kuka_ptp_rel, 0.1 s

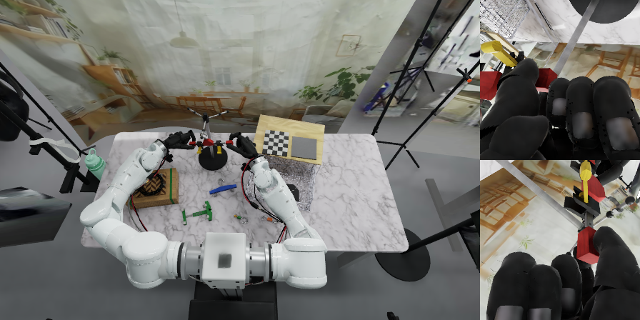R joints -71 -72 59 -92 -13 1 -5, 547 20 320, 15 97 20, -99 16 0, 15, tips 6 -130 191, 20 -144 183, 11 -119 113, 15 -111 103, 21 -115 97. L joints 37 -35 -24 -72 -6 -23 -5, 580 197 256, -5 -85 -53, 100 -6 0, 15, tips -21 144 197, -16 155 197, -11 118 119, -7 115 105, 2 117 92. Camera -141 -50 1289, 52 2 -85, 2 -100 -1

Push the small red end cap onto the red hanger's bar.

R: GRIP(0.0)
L: GRIP(3.0)
